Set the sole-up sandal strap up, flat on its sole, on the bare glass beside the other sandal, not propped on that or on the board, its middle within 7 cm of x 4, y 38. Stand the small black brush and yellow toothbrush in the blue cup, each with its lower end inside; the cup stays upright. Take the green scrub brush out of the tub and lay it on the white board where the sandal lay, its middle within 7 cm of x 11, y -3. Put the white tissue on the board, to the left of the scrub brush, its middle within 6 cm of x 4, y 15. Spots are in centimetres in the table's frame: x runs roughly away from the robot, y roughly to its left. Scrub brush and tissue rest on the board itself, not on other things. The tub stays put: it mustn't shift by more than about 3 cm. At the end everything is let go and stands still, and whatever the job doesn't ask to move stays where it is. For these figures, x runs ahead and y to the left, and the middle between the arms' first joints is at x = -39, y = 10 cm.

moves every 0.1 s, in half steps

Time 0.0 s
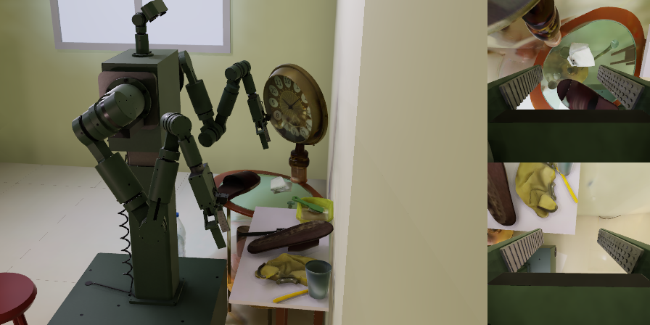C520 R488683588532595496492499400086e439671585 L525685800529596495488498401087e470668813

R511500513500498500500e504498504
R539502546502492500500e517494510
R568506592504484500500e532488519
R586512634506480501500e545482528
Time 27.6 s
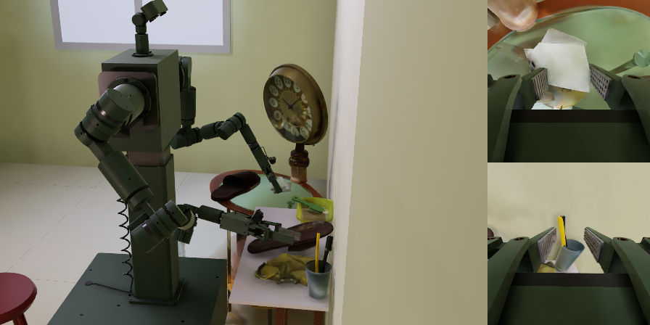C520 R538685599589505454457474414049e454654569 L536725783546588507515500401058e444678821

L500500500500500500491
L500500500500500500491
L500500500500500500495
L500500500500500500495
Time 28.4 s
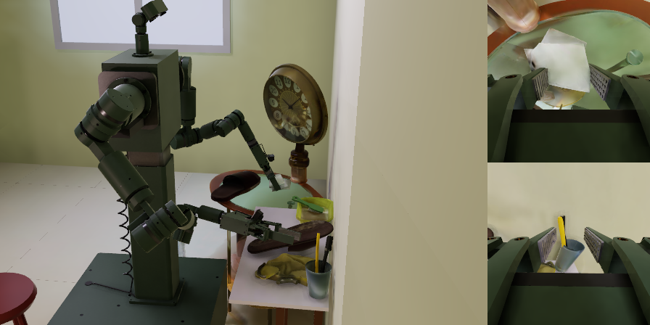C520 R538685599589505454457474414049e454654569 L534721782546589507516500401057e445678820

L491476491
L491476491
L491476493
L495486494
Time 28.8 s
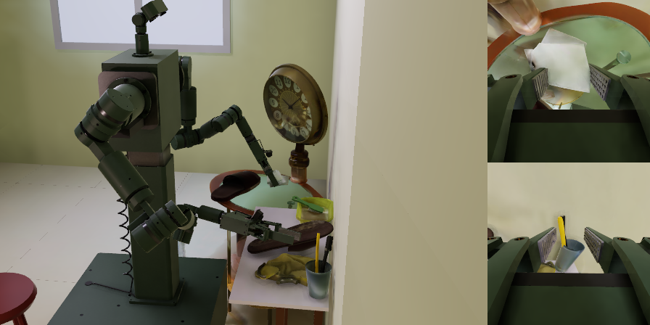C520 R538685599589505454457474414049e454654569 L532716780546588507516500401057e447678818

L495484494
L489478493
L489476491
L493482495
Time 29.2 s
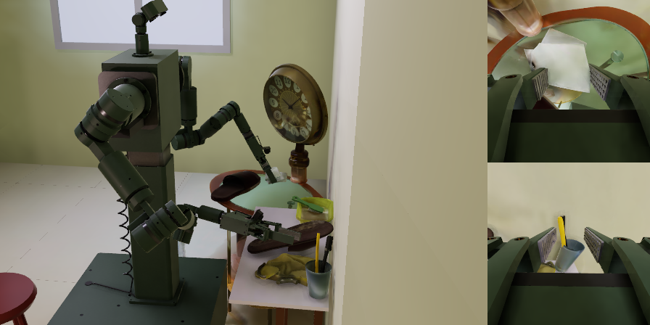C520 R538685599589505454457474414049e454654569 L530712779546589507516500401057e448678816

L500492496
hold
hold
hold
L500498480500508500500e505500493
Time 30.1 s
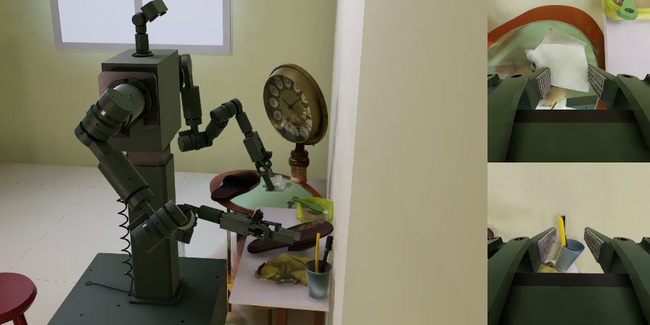C520 R538685599589505454457474414049e454654569 L529707743540591487470499405052e459675801

L473434290500582496491e565460405
L463430317501574494495e556456414
L464438361503558492491e543458429
L476460420501536494495e524474459
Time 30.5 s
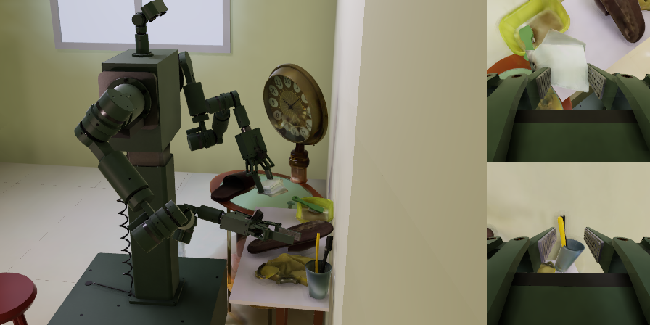C520 R538685599589505454457474414049e454654569 L521694708533589469428503431052e469667784

L491486473500512498495e509490485
L500498496500502500495
L500500500500500500505
hold
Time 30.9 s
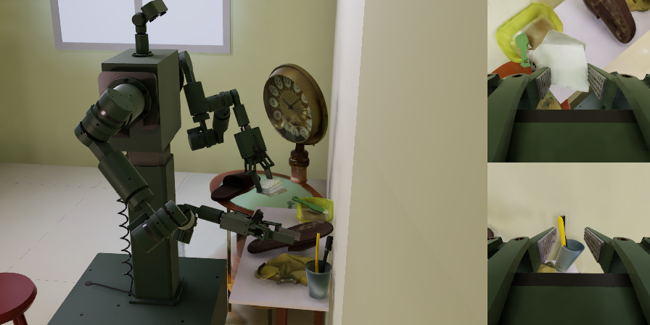C520 R538685599589505454457474414049e454654569 L521693706532589468426503433052e470666783

hold
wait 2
L502514498e496504504
L506550497e484516522
L504588500e472528537
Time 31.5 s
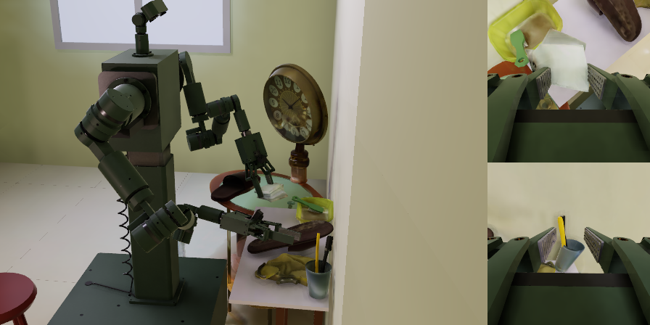C520 R538685599589505454457474414049e454654569 L521697705533589468426503433052e469667785

L498608504e464530544
L495602509e466526542
L493568509e479516526
L494526505e491506511
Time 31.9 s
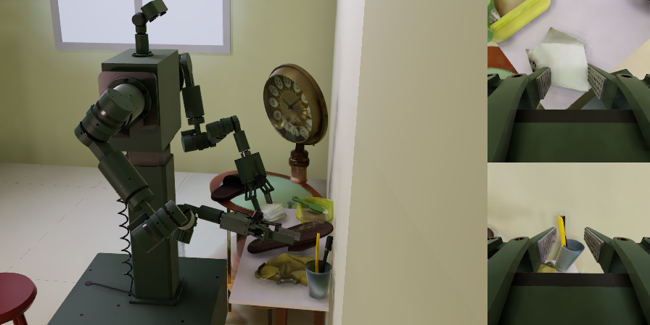C520 R538685599589505454457474414049e454654569 L521717706532589468426503433052e462673793

L498504502
hold
hold
hold
L500502500500500500534
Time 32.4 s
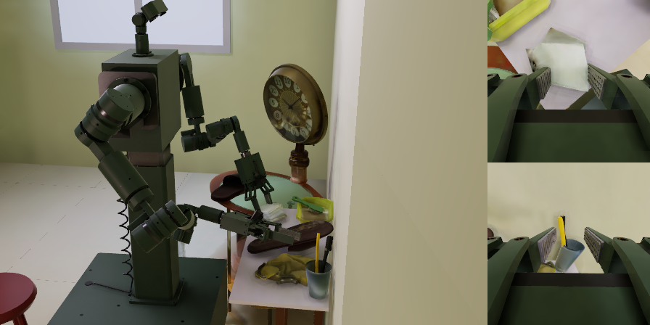C520 R538685599589505454457474414049e454654569 L521717706533589468426503433052e462673793

L500502500500500500534
L500500500500500500526
L500500500500500500509
hold
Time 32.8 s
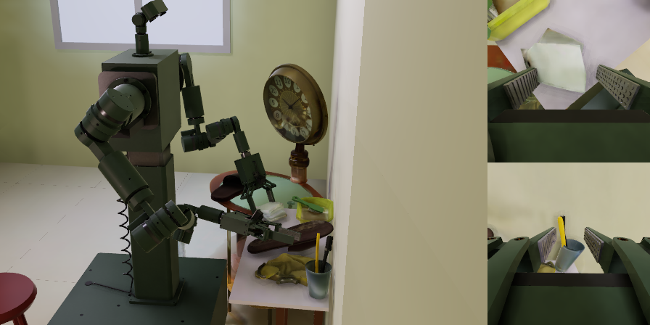C520 R538685599589505454457474414049e454654569 L521718706532589468426503433084e462673793

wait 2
L498488500
L498476502
L498472502e479504470
L498478500e468506465
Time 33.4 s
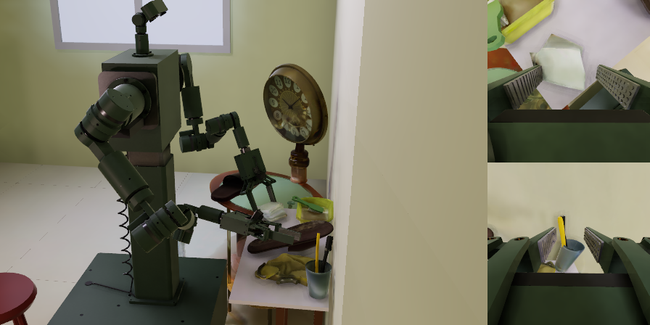C520 R538685599589505454457474414049e454654569 L520713707533589469426504433084e460673790

L494478499500500500493
L496474502500500500493
L498472500500500500495
L498472502e481500468
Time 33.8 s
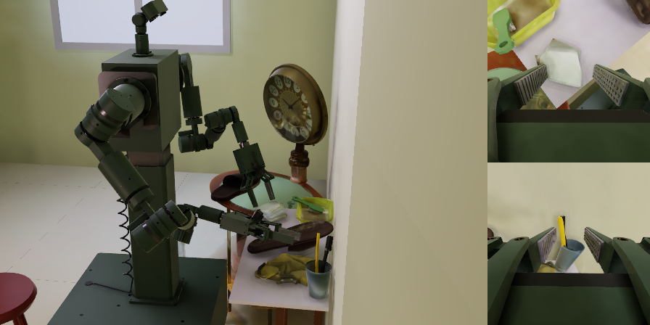C520 R538685599589505454457474414049e454654569 L520709707532589469426504433076e460673787

L498472502e474500464
L496482498
L498480500500500500481
L498476502500500500481
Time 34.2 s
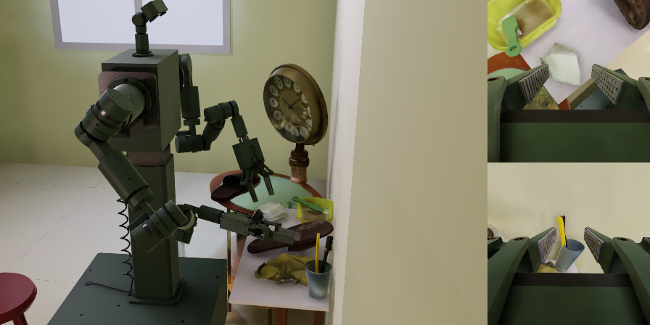C520 R538685599589505454457474414049e454654569 L519703708532589469426504433063e457672781

L498478500498502500471e488498477
L498480500500502500488e481498474
L498490500500500500494
hold
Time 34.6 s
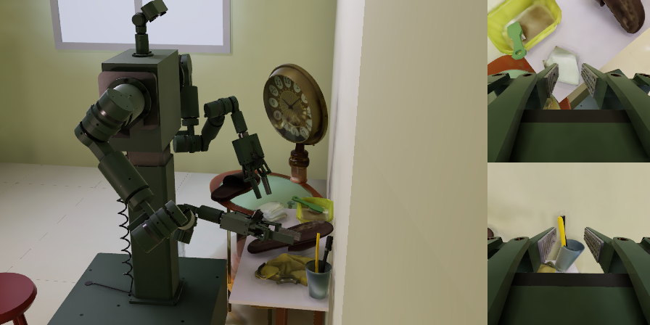C520 R538685599589505454457474414049e454654569 L519700708532589468425504434040e455672778

hold
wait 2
L503502492494500503500e502500504
L511508469483498510500e507500511
L521506450470496517500e516500518
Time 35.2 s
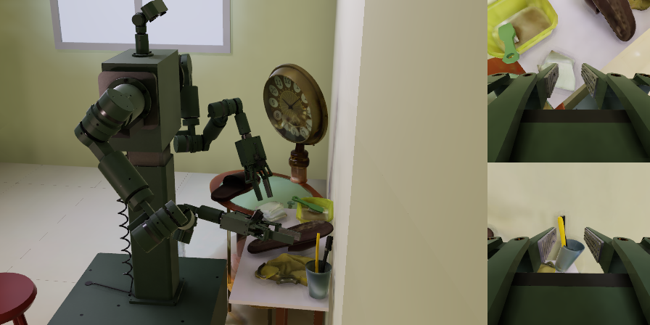C520 R538685599589505454457474414049e454654569 L520700703528587459426492433040e456672779

L531494445462494520500e518498522
L531484453464492518500e518498520
L523484472475494511500e512498515
L509494493492496505500e505500506
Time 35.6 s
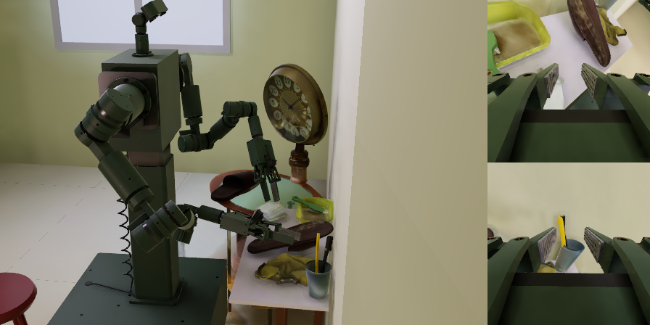C520 R538685599589505454457474414049e454654569 L525698694521579442430470435040e459672783

hold
hold
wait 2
L499504490496502502500e500500502
L492514465489502509500e500500504
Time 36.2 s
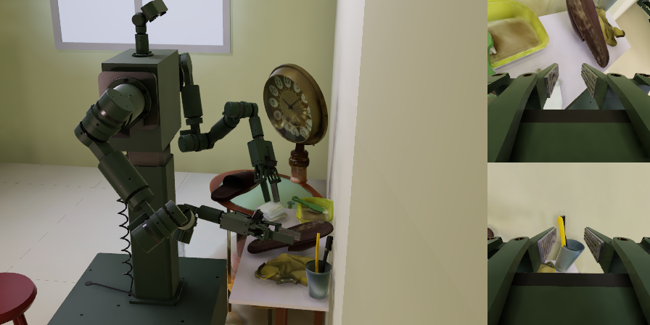C520 R538685599589505454457474414049e454654569 L525699692519578440431466436040e460671783

L486524439480502518500e500500504
L484530423471498527500e501502506
L488528419463492534500e501502508
L499522428461486536500e501502508
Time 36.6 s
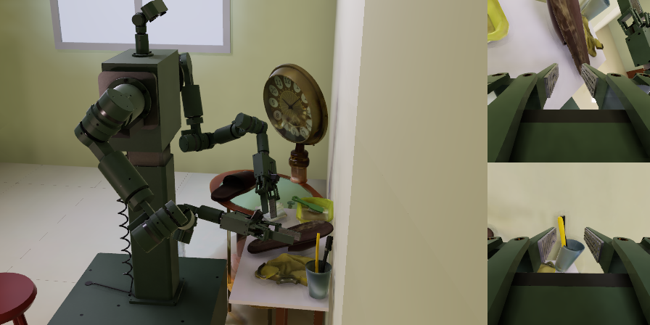C520 R538685599589505454457474414049e454654569 L522704674506562422444437446040e460672785

L516516442463480536500e503500506
L528512457467478533500e502500504
L530510475477480526500e502500504
L521508490487488515500e502500502
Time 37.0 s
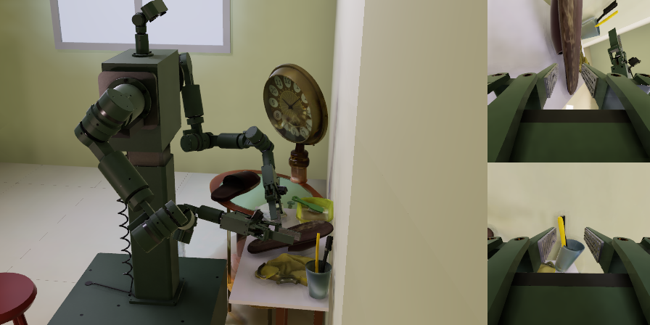C520 R538685599589505454457474414049e454654569 L528706666507545411468416455040e460672786

L508504497495496507500e500500500
hold
hold
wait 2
L501504490
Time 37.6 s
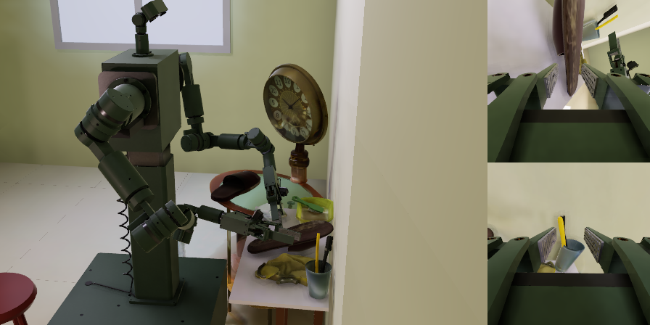C520 R538685599589505454457474414049e454654569 L529707665507544410471415456040e460671785

L502510480
L502512476500502500500
L501506486
L501504486
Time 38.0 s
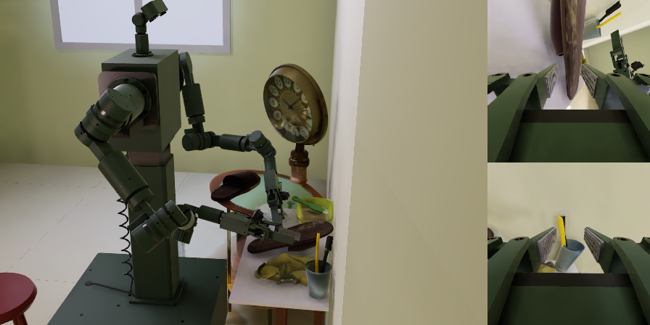C520 R538685599589505454457474414049e454654569 L529709662506544410470415456040e462670783

L500510480
L502510478
L502510476
L502510476
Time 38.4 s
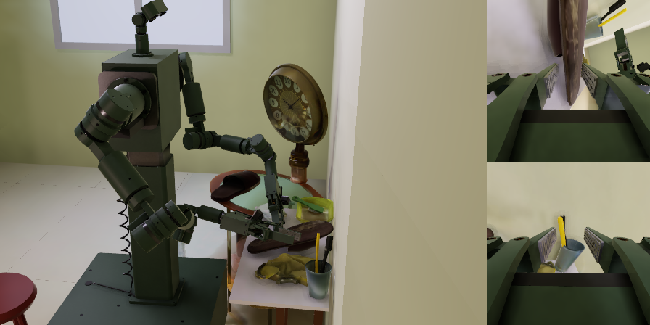C520 R538685599589505454457474414049e454654569 L529711656506544410470415456040e463668779

L502510478
L500510480
L500508480
L501500488500500500487
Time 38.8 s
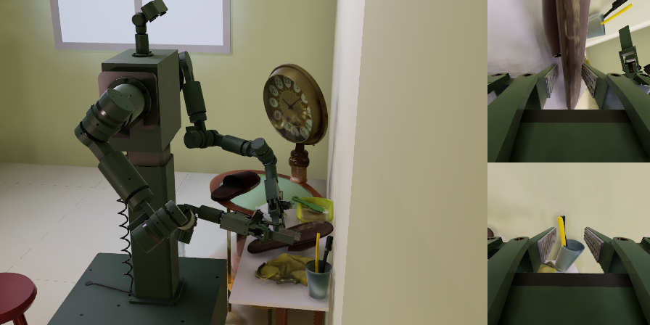C520 R538685599589505454457474414049e454654569 L529713652506544410470415456039e465666776

L500494498500500500487
L500492500500500500478
L500490500500500500490
L500488500500500500486
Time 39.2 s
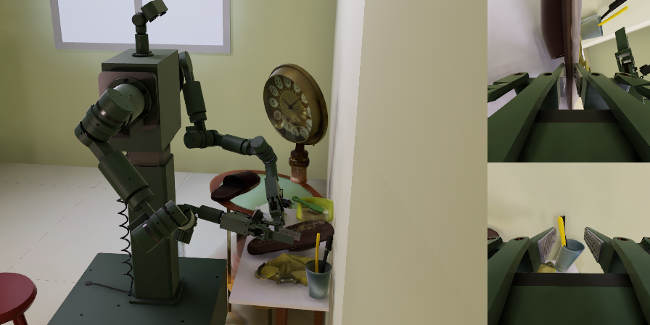C520 R538685599589505454457474414049e454654569 L530711652506544410470415457014e465666776

L500490500500500500493e507500511
L500492500500500500490e509500511
L500494502502500500493
L496486502502500500495
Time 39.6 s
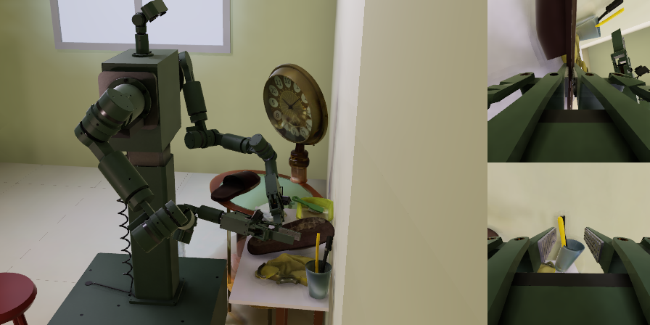C520 R538685599589505454457474414049e454654569 L529709651506544410471415456005e466666777

L494478503
L496482502
L494480501
L492476501
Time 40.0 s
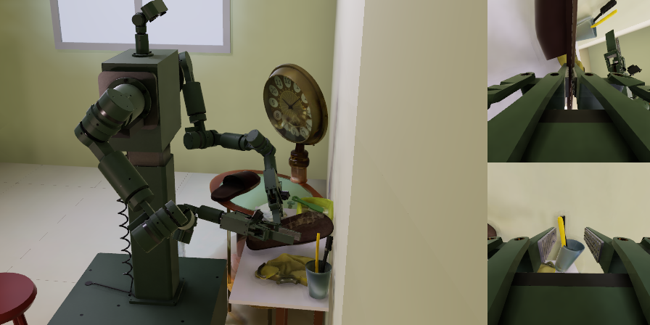C520 R538685599589505454457474414049e454654569 L528703652506544411470415456004e465667778

L492476501
L494476501
L494474501
L494482501
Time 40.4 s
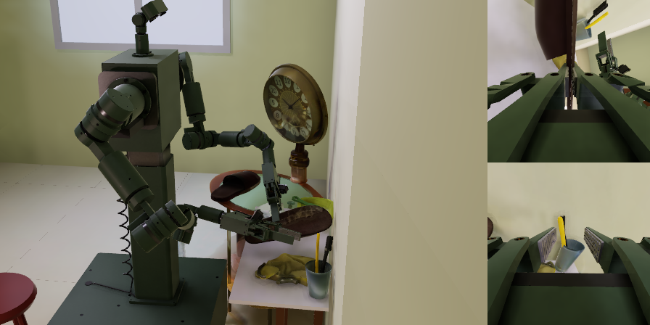C520 R538685599589505454457474414049e454654569 L527698652506544411470415456004e464667778

L498494500
hold
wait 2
L498496500498500498496e496504502
L496480502493498495496e485510508
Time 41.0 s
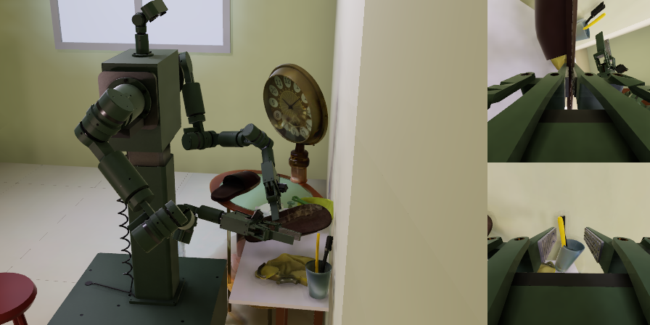C520 R538685599589505454457474414049e454654569 L526696652507543410469415457004e462668779

L491460507491498489496e471520513
L485442512486496483496e458526518
L482424518482494480496e444530524
L475410529480492480496e436530527
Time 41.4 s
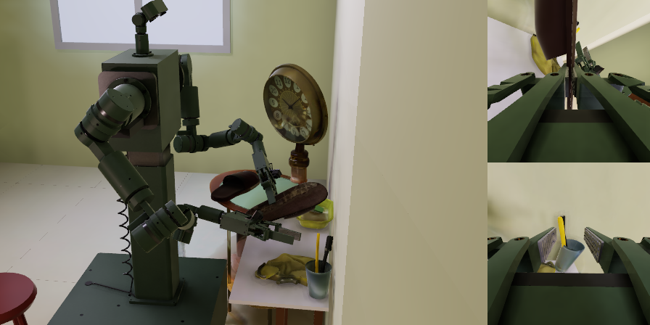C520 R538685599589505454457474414049e454654569 L523681656516530406459415466004e452674783

L472398537478490480496e431528529
L468394545476490482496e431524529
L469394553476490482496e430520527
L474400557478490484496e436514525
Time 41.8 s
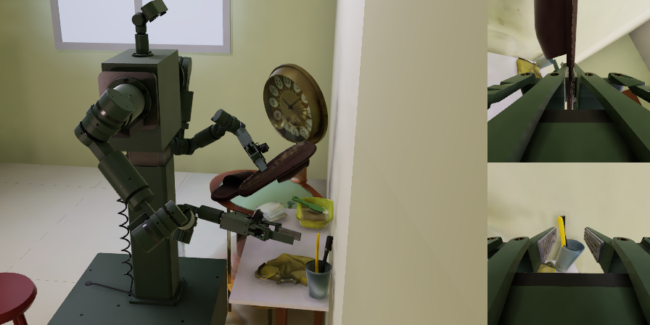C520 R538685599589505454457474414049e454654569 L517656666527509404449417478004e438679789

L477414555483490490496e446510522
L485436546487492491496e459506516
L491464527491496495496e475504511
L495488511e490502503
